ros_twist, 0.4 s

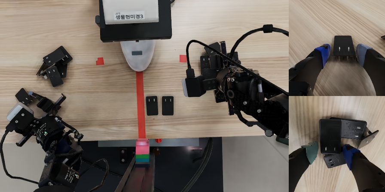R 246 -192 23, 27 1 -96, 95 16 27, 38. L 189 303 14, 64 66 -40, 72 -70 0, 40. Camera 154 -29 714, 6 3 -100, -2 -100 -3

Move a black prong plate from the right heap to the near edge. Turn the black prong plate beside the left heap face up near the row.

right_twist: {linear: {x: -0.001, y: 0.005, z: 0.044}, angular: {x: 0.00, y: 0.00, z: 0.01}}
right_gripper: {position: 0.024}
left_twist: {linear: {x: 0.000, y: 0.001, z: 0.043}, angular: {x: 0.00, y: -0.01, z: 0.02}}
left_gripper: {position: 0.024}
